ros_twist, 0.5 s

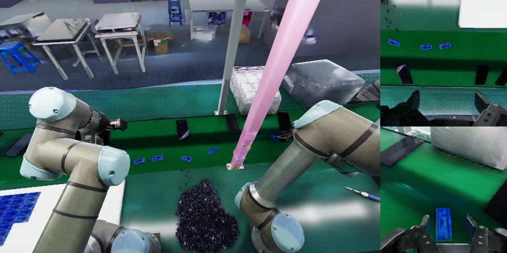R 540 -556 43, 57 30 -76, 47 -88 0, 61. L 370 343 427, 49 1 -87, -1 100 0, 87. Camera -71 65 939, 64 -4 -77, -8 -100 -2

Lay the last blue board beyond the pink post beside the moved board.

right_twist: {linear: {x: 0.019, y: 0.023, z: -0.029}, angular: {x: 0.00, y: 0.00, z: 0.06}}
right_gripper: {position: 0.052}
left_twist: {linear: {x: 0.000, y: 0.000, z: 0.000}, angular: {x: 0.00, y: 0.00, z: 0.00}}
left_gripper: {position: 0.087}
